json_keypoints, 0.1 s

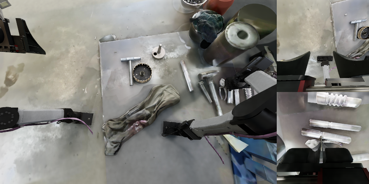R 287 -610 27, 5 -54 -84, -99 -11 1, 5. L 273 373 319, 46 -1 -89, 1 -100 2, 87. Camera 72 -93 654, 20 6 -98, 10 -99 -4
{"right": {"points": [281.1, -545.3, 127.5, 299.0, -609.0, 26.6, 274.6, -611.6, 27.0]}, "left": {"points": [217.6, 374.1, 425.1, 273.5, 319.5, 319.4, 272.5, 426.5, 317.8]}}

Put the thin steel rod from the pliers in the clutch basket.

{"right": {"points": [281.9, -544.6, 133.9, 297.8, -608.4, 33.0, 277.9, -610.6, 33.3]}, "left": {"points": [217.6, 374.1, 425.1, 273.5, 319.5, 319.5, 272.5, 426.5, 317.9]}}
